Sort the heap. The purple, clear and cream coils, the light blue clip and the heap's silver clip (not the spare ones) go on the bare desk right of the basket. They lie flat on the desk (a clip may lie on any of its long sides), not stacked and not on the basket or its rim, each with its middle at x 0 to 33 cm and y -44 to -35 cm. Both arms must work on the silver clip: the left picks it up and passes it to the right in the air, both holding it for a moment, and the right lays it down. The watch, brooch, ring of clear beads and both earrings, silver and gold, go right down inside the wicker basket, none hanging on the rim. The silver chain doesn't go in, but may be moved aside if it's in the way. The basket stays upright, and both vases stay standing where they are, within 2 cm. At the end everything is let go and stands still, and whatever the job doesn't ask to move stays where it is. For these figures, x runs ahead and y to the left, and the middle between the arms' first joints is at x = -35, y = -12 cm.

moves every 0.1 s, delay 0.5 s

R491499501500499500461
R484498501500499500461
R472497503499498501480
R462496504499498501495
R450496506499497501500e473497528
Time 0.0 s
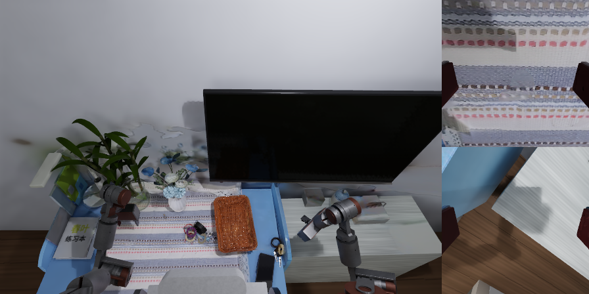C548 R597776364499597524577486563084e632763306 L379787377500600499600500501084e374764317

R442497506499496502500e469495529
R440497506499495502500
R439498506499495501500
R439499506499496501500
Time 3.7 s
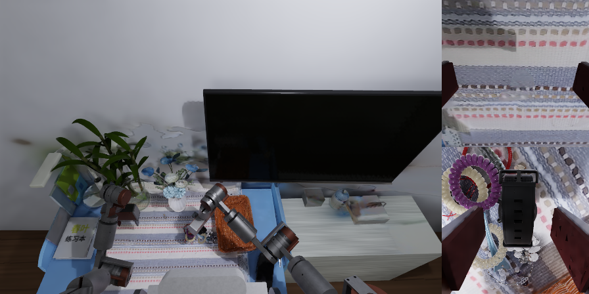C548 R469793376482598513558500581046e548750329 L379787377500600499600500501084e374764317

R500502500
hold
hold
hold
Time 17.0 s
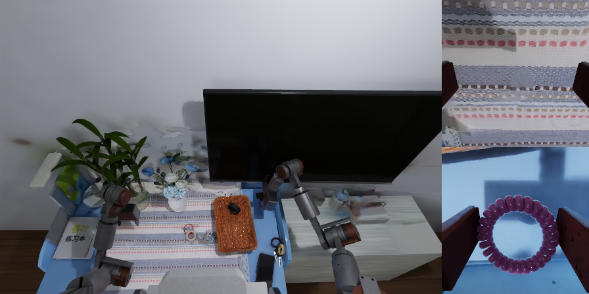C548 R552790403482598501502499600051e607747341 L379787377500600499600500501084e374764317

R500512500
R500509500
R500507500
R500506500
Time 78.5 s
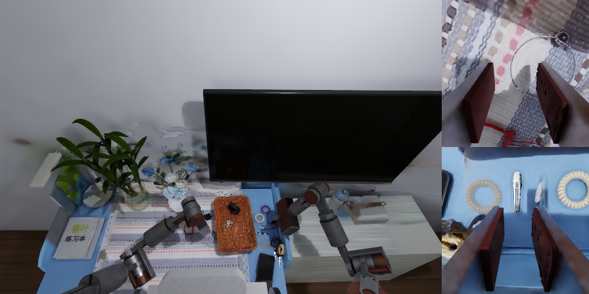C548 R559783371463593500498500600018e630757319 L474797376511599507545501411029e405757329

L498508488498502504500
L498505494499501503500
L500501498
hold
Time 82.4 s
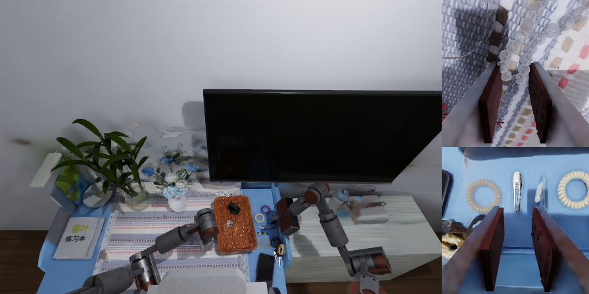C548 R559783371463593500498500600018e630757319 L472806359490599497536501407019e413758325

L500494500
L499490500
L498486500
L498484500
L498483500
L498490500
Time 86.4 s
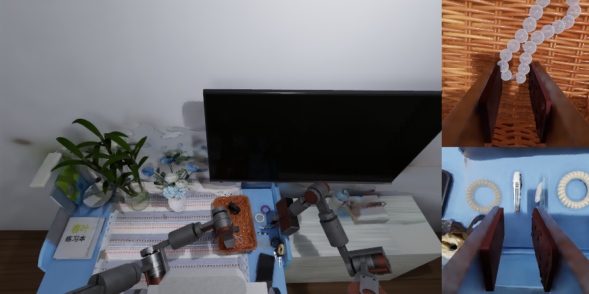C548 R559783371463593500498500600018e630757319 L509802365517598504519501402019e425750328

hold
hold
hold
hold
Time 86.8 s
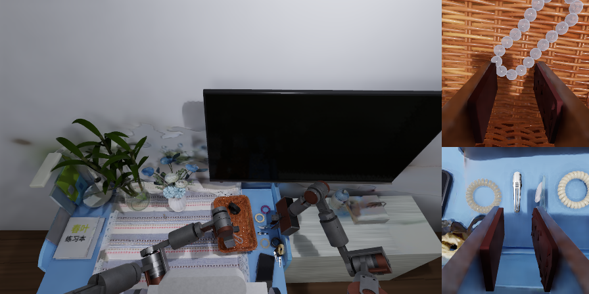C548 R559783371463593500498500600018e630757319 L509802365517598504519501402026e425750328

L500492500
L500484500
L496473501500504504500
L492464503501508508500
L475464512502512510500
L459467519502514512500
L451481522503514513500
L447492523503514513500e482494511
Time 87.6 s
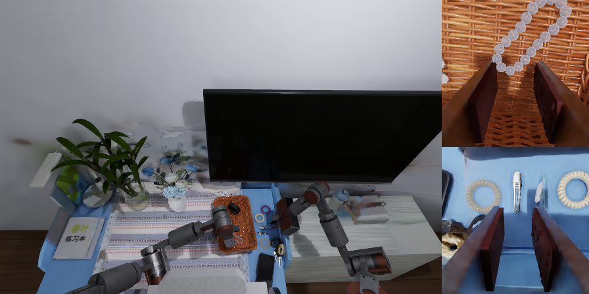C548 R559783371463593500498500600018e630757319 L508795365515599503517501401026e425746332

L444499523502513514500e481501507
L444504522502513513500
L451515520502513512500
L457524519502512512500e483513497
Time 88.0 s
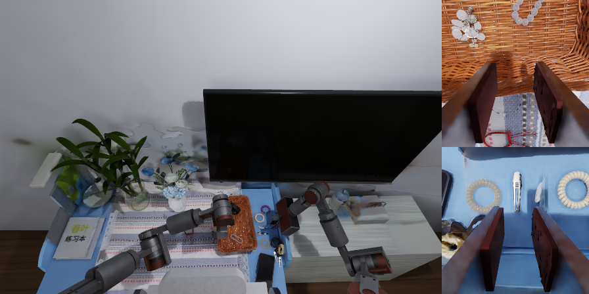C548 R559783371463593500498500600018e630757319 L493782371499600505495505400026e422735341

L472526512501510510500e495520489
L486527504500507507500
L494521502501505505500
L498516500501504504500e508516487
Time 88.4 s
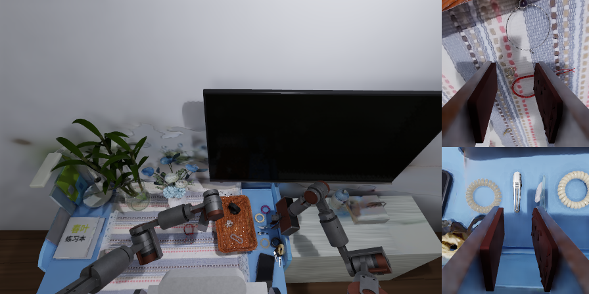C548 R559783371463593500498500600018e630757319 L470784379480598509473504404026e414735344

L499508500e507514488
L501503498
hold
hold
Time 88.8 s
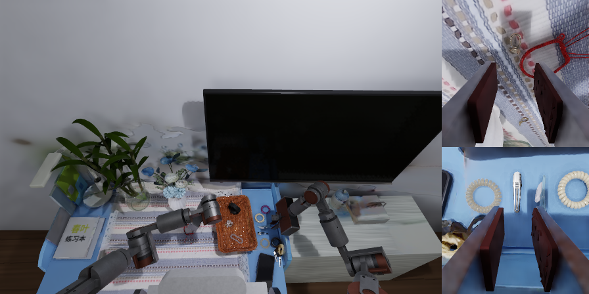C548 R559783371463593500498500600018e630757319 L462794383470594514461501408026e411740342

hold
L500507501500501499500
L501514501500502499500
L500514501e506514487
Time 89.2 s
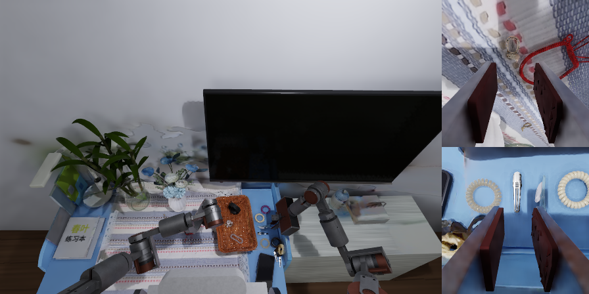C548 R559783371463593500498500600018e630757319 L461798383468594515459500409026e413744339

L500512501e509516484
L501510499
L501508499
L500506499
L500505499e506509490
L500503500e507508490
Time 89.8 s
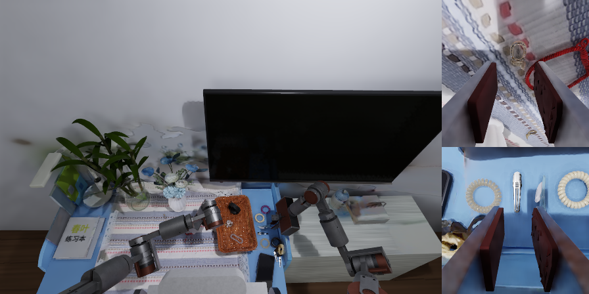C548 R559783371463593500498500600018e630757319 L461803384469594516457501410026e413747336

L501502499
hold
hold
hold
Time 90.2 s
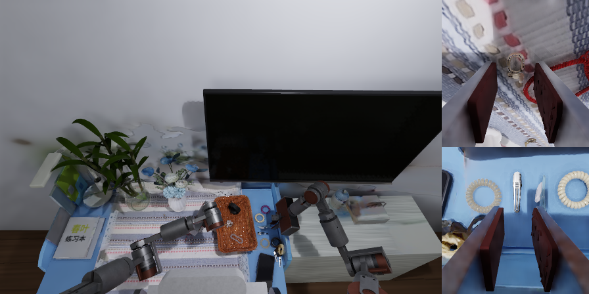C548 R559783371463593500498500600018e630757319 L461805384469594516457501410026e414749334

L500500500499501500495
L500500500499501500495
L500500500500500500491
L500500499500500500491
L500500500500500500492
L500500500500500500493
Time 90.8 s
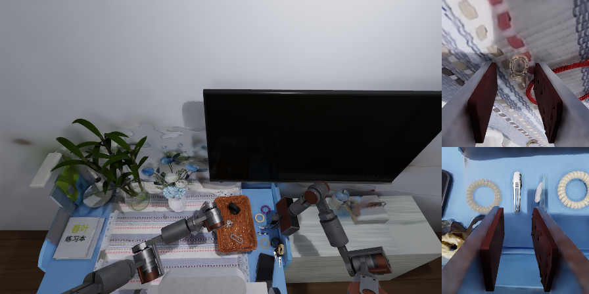C548 R559783371463593500498500600018e630757319 L461805384469594516457501410023e416750332

L500500500500500500495
L500500500500500500495
L500500500500500500495
L500500500500500500495
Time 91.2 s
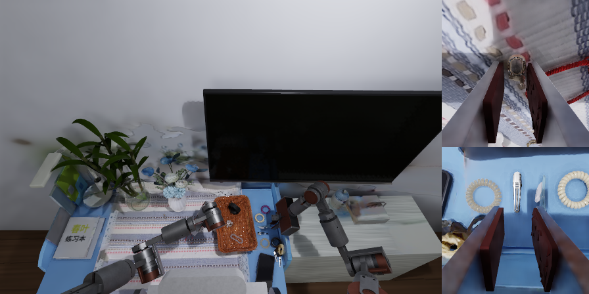C548 R559783371463593500498500600018e630757319 L461805384469594516457501410012e416750332

L500500500500500500506
hold
hold
hold
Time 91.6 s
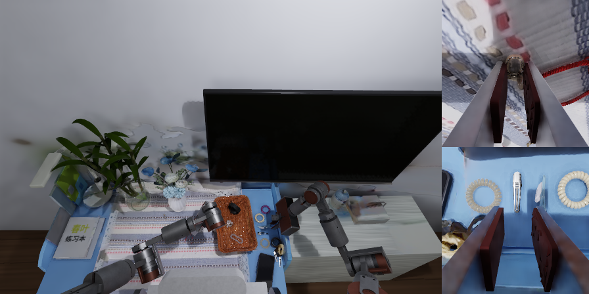C548 R559783371463593500498500600018e630757319 L461805384469594516457501410011e416750332

L500491500
L500482500
L503471499499496495500
L507461499498492490500
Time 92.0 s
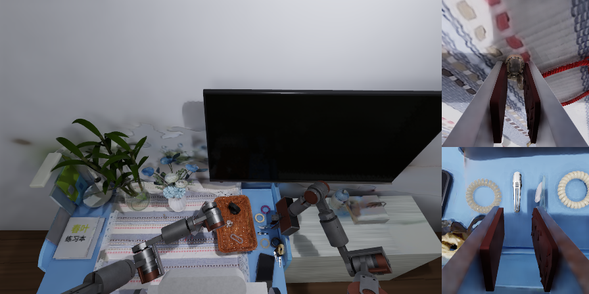C548 R559783371463593500498500600018e630757319 L461805384469594516457501410011e416750332

L524459495497490487500
L540459492496489485500
L553473490496489485500
L560487488497488485500e509478513
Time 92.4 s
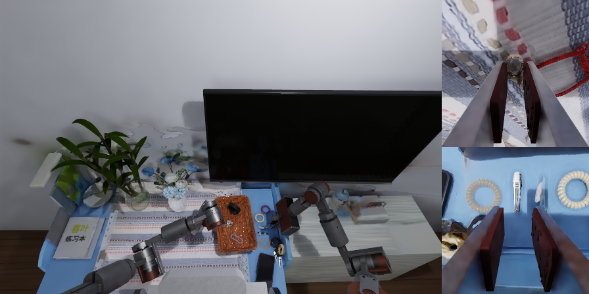C548 R559783371463593500498500600018e630757319 L461798384472595514459501409011e417749333

L558499488497489485500
L554506490497490486500
L543514491497492488500
L531519494498494490500
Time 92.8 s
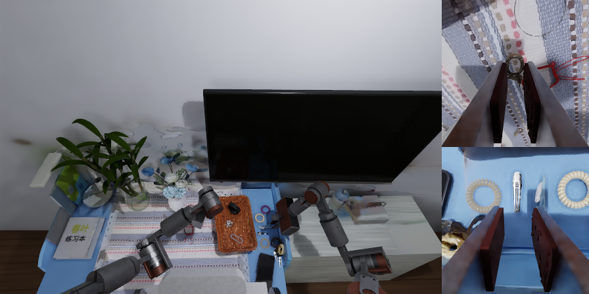C548 R559783371463593500498500600018e630757319 L477783381491599506477504403011e423744335

L520521496498494492500
L512521497498495494500
L506519498499496496500e490510497
L502517499499497496500e488508499
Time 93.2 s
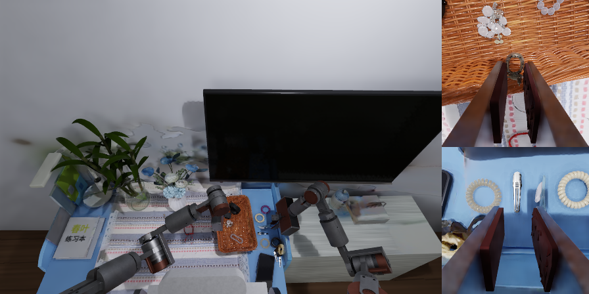C548 R559783371463593500498500600018e630757319 L500784377512599502493503400011e425740337

L500513500
L499511499
L500509500
L500508500
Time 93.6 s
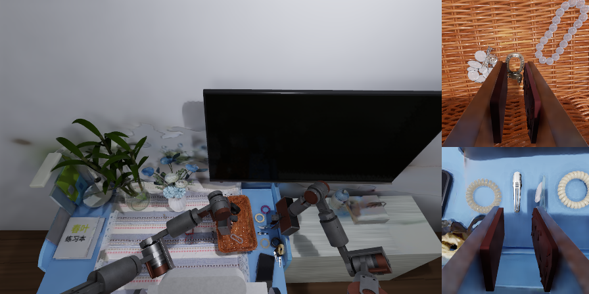C548 R559783371463593500498500600018e630757319 L507793375522598502501502400011e424744335

L500506500
L500504500
L500502500
hold
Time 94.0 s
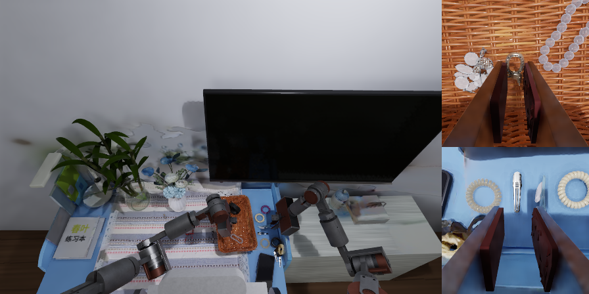C548 R559783371463593500498500600018e630757319 L508798375524597501502501400011e422746334

hold
hold
L500500500500500500516
L500500500500500500516
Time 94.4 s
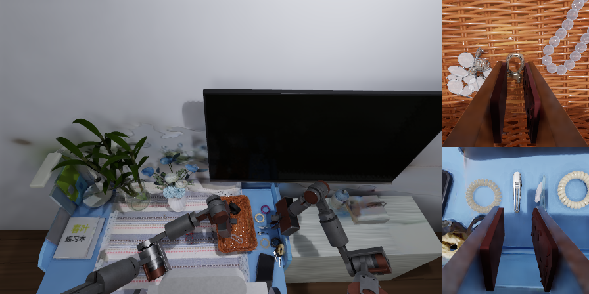C548 R559783371463593500498500600018e630757319 L508799375524597501502501400011e422746333

L500500500500500500505
hold
hold
hold
hold
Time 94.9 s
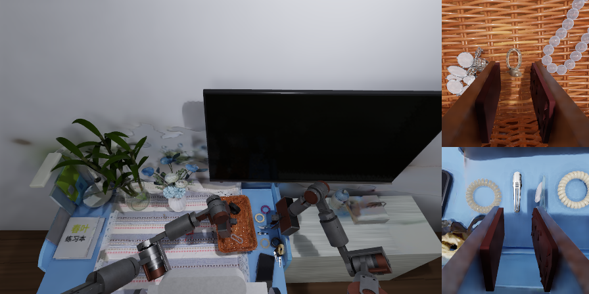C548 R559783371463593500498500600018e630757319 L508799375524597501502501400026e422746333

hold
L500492500
L500483500
L494472500500495500500
L487463501500491500500
L466470502500489500500
L448479502500486500500
L440492502500485501500e455517499
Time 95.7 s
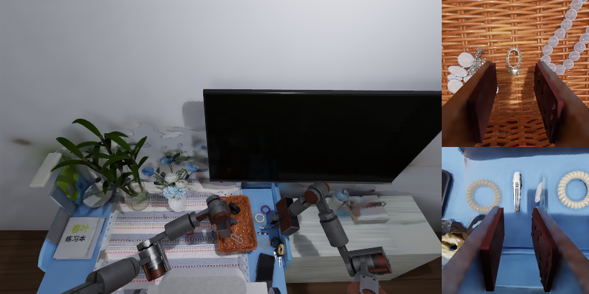C548 R559783371463593500498500600018e630757319 L507797375524597501502501400026e421746334

L439501501500486501500e452518496
L437506502500486501500
L437507502500485500500
L438509501500485500500
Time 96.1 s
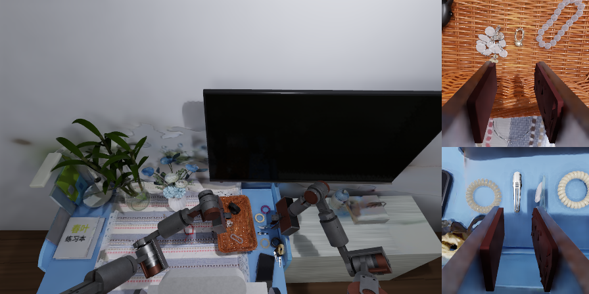C548 R559783371463593500498500600018e630757319 L494783375524597505520501402026e413748335

L438511501500485501500
L439512501500485501500
L439513501500486500500
L439512505499485500500
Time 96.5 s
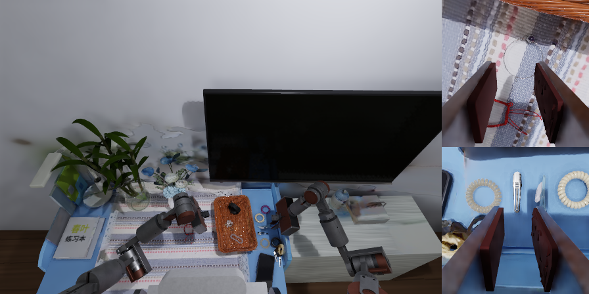C548 R559783371463593500498500600018e630757319 L468784375522597511541501409026e395756331

L439512508499485500500
L452510522501487499500
L463507536502489499500e488498497
L480506536502492499500e500497504
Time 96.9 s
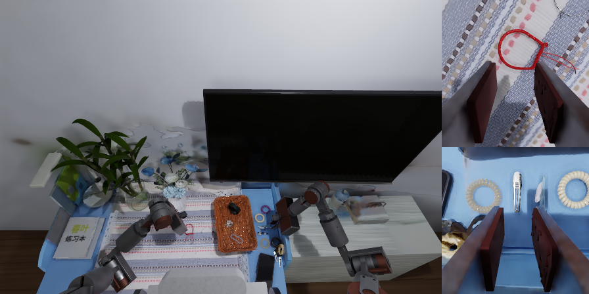C548 R559783371463593500498500600018e630757319 L441789375519597515561501420026e377762322

L494506531501493499500
L499509520501496499500
L500511510501497499500
L500506504
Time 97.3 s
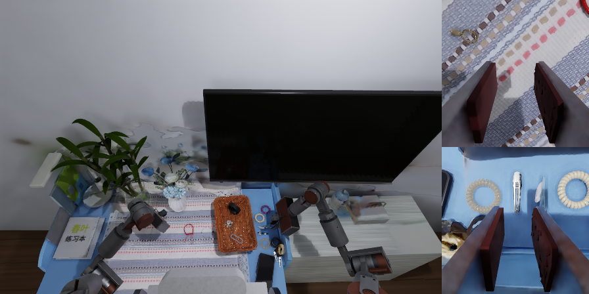C548 R559783371463593500498500600018e630757319 L418794384516597519575501434026e366764316

hold
hold
hold
L503504502500505500517
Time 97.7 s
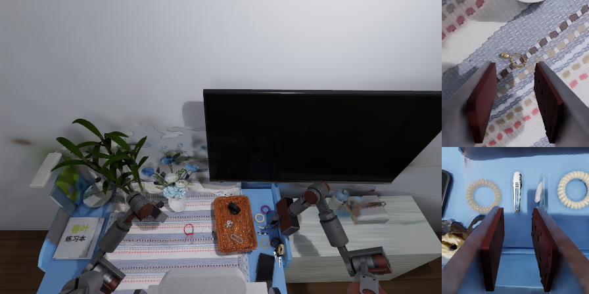C548 R559783371463593500498500600018e630757319 L417797394516596522580501440026e366763317

L505508505499509501517
L504509505499509501505
L504508505500509501500
L503508504500505500500
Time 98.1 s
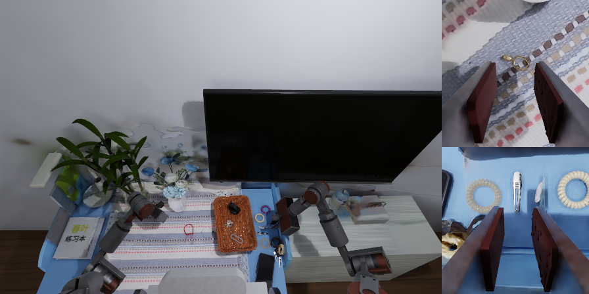C548 R559783371463593500498500600018e630757319 L417797394516596522580501440026e366763317

L501509503499502500500
L500509501
L501506500
L501505500
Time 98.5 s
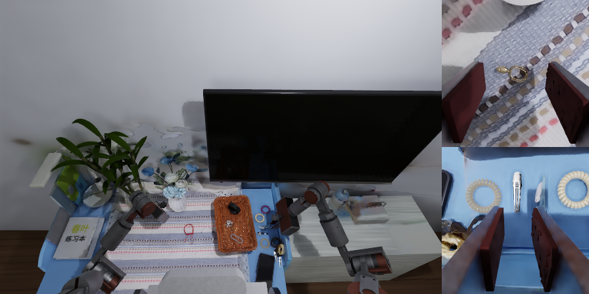C548 R559783371463593500498500600018e630757319 L419801396517597519571501430043e366762318

L500505500
L500503500
hold
hold
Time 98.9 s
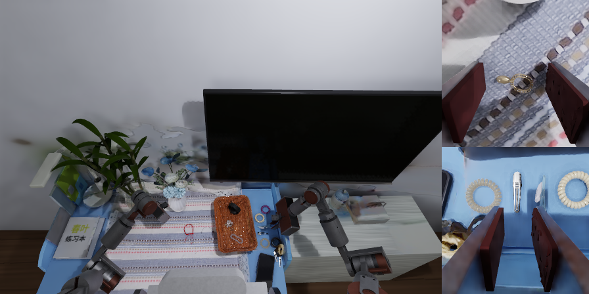C548 R559783371463593500498500600018e630757319 L419804397518597518570500429043e366762319

hold
L500500500500500500495
L500500500500500500495
L499501500500500500491
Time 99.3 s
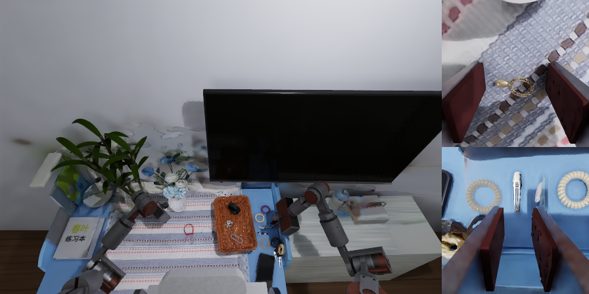C548 R559783371463593500498500600018e630757319 L420805397518597518570500428043e366762319

L499501500500500500495
L500500500500500500491
L500500499500500500495
L500500499500500500491
L500500500500500500495
L500500500500500500491
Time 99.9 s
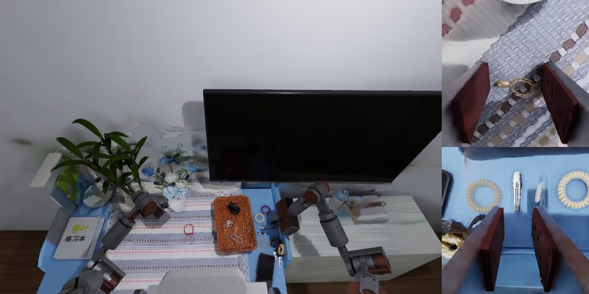C548 R559783371463593500498500600018e630757319 L419805397518597518570501429035e366762319

L500500500500500500495
L500500500500500500491
L500500500500500500495
L500500500500500500495
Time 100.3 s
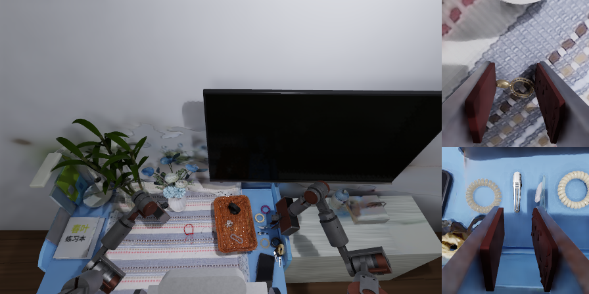C548 R559783371463593500498500600018e630757319 L419805397518597519570501428027e366762318

L500500500500500500495
L500500500500500500506
hold
hold
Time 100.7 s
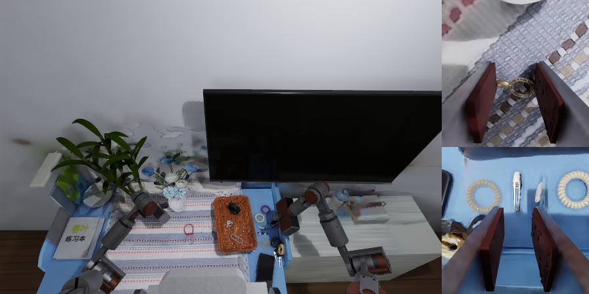C548 R559783371463593500498500600018e630757319 L419805397518597519570501428027e366762318

L500491500
L500482500
L499474489
L499469477500499501500
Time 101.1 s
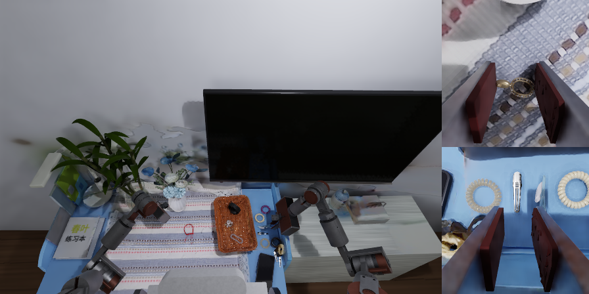C548 R559783371463593500498500600018e630757319 L419805397518597518570501428027e366762319

L500480458
L501492443499499501500
L521495451
L542492464
L556489484501502499500
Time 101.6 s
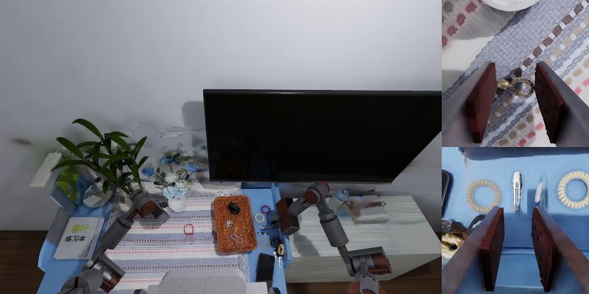C548 R559783371463593500498500600018e630757319 L420795392518597519571501429027e366762318

L561488500501504498500
L562487508502503498500
L562487510502503499500e550490517
L562488510501503499500e548486517
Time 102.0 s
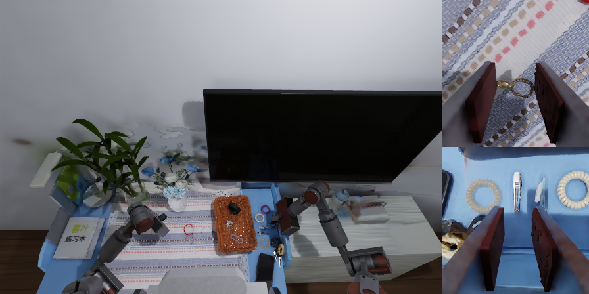C548 R559783371463593500498500600018e630757319 L425792373516597517572501430027e369766314

L563490510501503498500
L563492510502503498500
L563493510501503498500
L563495510501503499500e536475516
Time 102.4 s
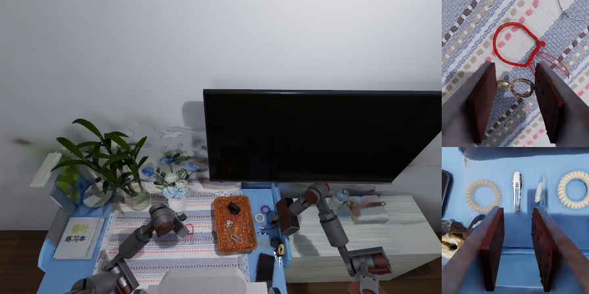C548 R559783371463593500498500600018e630757319 L454788374518597518568501427027e390764321

L563497510501503499500e534472516
L559500510501503499500
L558502509502502498500
L548508506502502498500
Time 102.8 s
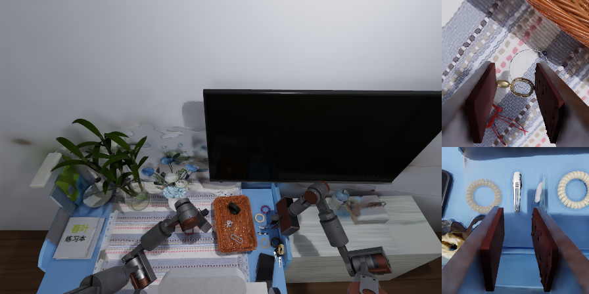C548 R559783371463593500498500600018e630757319 L481785379521596518565500424027e409757327

L537514505
L523517505501502500500
L514519504
L508518502
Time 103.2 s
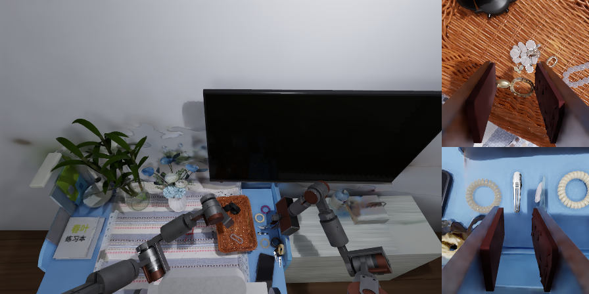C548 R559783371463593500498500600018e630757319 L508786384523595520562501422027e423746334

L503515501500501499500
L502513500
L500511500
L500508499
